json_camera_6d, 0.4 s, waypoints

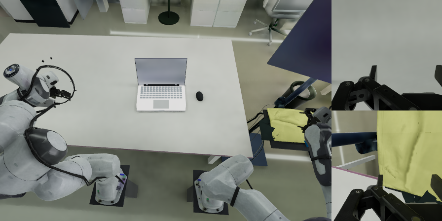R 779 53 958, 5 -7 100, -9 99 8, 76. L -619 -76 999, 2 25 97, -100 -7 3, 88. Camera 1129, 0 -49 -87
{"right": {"position": [0.779, 0.053, 0.958], "rotation": [0.995, 0.091, -0.047, -0.087, 0.993, 0.075], "gripper": 0.076}, "left": {"position": [-0.619, -0.076, 0.999], "rotation": [-0.073, 0.966, -0.250, -0.997, -0.066, 0.034], "gripper": 0.088}}

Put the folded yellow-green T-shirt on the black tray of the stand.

{"right": {"position": [0.742, 0.051, 0.922], "rotation": [0.996, 0.081, -0.043, -0.075, 0.989, 0.124], "gripper": 0.088}, "left": {"position": [-0.619, -0.076, 0.999], "rotation": [-0.071, 0.966, -0.248, -0.997, -0.064, 0.035], "gripper": 0.088}}
